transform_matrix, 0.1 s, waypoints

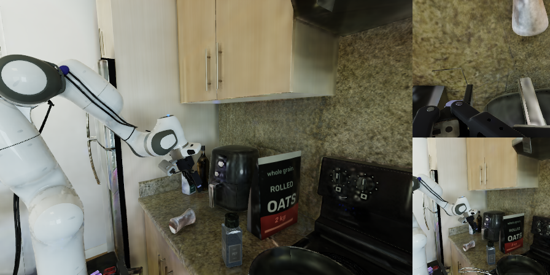R 488 32 188, 34 -7 -94, 16 99 -1, 89. Camera 25 -647 530, 61 78 -14, 79 -62 -2
matrix: -0.924 0.164 0.345 0.488 0.150 0.986 -0.067 0.032 -0.351 -0.010 -0.936 0.188; gripper: 0.089

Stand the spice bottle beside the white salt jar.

matrix: -0.912 0.149 0.383 0.471 0.139 0.989 -0.054 -0.024 -0.386 0.003 -0.922 0.196
